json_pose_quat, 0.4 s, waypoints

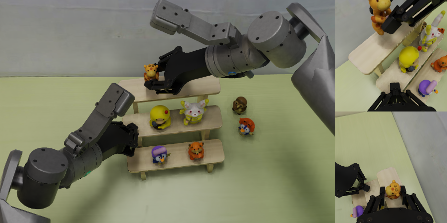R 556 82 202, 20 74 -65, 97 -26 0, 29. L 494 126 110, 60 -50 -62, -64 -77 0, 0. Camera 121 75 905, 46 -2 -89, -4 -100 0
{"right": {"position": [0.556, 0.082, 0.202], "rotation": [0.255, -0.720, -0.553, -0.333], "gripper": 0.029}, "left": {"position": [0.494, 0.126, 0.110], "rotation": [0.147, 0.847, -0.309, 0.407], "gripper": 0.000}}

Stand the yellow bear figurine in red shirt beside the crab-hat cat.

{"right": {"position": [0.546, -0.017, 0.199], "rotation": [0.189, -0.804, -0.421, -0.375], "gripper": 0.000}, "left": {"position": [0.470, 0.156, 0.161], "rotation": [0.153, 0.843, -0.312, 0.411], "gripper": 0.015}}
